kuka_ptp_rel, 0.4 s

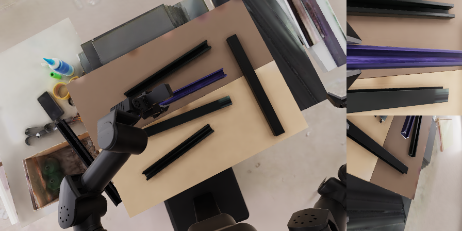R joints 6 -39 -52 -117 11 57 96, 360 -534 217, 71 41 -58, 50 -87 0, 107. L joints -61 25 -61 -98 9 65 -63, 498 3 96, 5 -50 -86, -100 -10 0, 37. Camera 396 -24 919, 5 1 -100, -35 -94 -3

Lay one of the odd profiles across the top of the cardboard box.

L: PTP_REL {A1 0.10, A2 -0.04, A3 -0.03, A4 0.05, A5 -0.01, A6 -0.02, A7 0.06}
L: GRIP(0.0)
